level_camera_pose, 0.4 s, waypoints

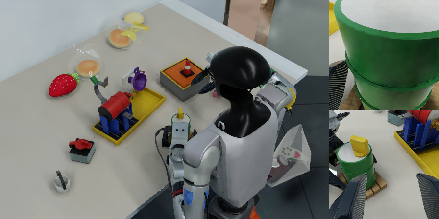R 110 933 1013, -82 30 -49, -51 2 86, 46. L 56 1038 911, 12 22 97, 99 -2 -12, 82. Camera 1089, 0 72 70, 100 0 0
R528733503418530451449502586046 L514759478512522597599498488082

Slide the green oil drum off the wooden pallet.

L514760478512522597599500488052
